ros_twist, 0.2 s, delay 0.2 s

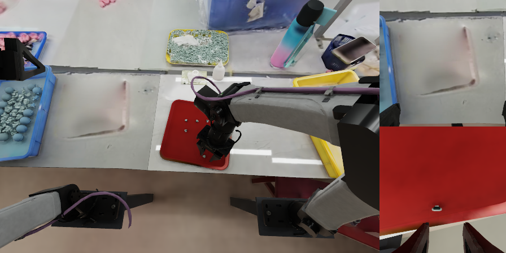R 161 -51 34, -40 23 -89, -55 -84 3, 31. L 273 361 315, 47 3 -88, 1 -100 -2, 90. Camera 54 -5 577, 36 3 -93, 3 -100 -1

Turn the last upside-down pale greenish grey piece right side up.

right_twist: {linear: {x: 0.000, y: 0.000, z: -0.002}, angular: {x: 0.01, y: 0.01, z: -0.01}}
right_gripper: {position: 0.032}
left_twist: {linear: {x: 0.000, y: 0.000, z: 0.000}, angular: {x: 0.00, y: 0.00, z: 0.00}}
left_gripper: {position: 0.090}
